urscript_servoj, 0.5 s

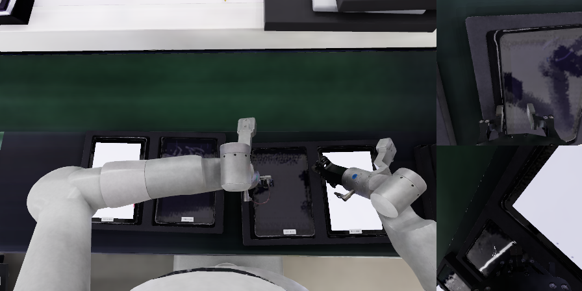R joints -22 46 3 -123 135 18 -63, 337 -242 62, 40 31 -86, -66 -55 -51, 0. L joints -55 16 84 -102 -144 6 77, 292 -79 52, 4 -25 -97, 2 -97 26, 36. Camera 147 1 855, 31 3 -95, 1 -100 -3
servoj([-0.3811, 0.8103, 0.0590, -2.1511, 2.3492, 0.3073, -1.1050]) # right
rq_move(255) # right
servoj([-0.9537, 0.2760, 1.4630, -1.7770, -2.5099, 0.1074, 1.3481]) # left
rq_move(125) # left

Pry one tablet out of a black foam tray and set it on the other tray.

servoj([-0.3809, 0.8017, 0.0416, -2.1293, 2.3241, 0.3139, -1.0770]) # right
servoj([-0.9437, 0.2756, 1.4748, -1.7618, -2.4945, 0.1149, 1.3253]) # left
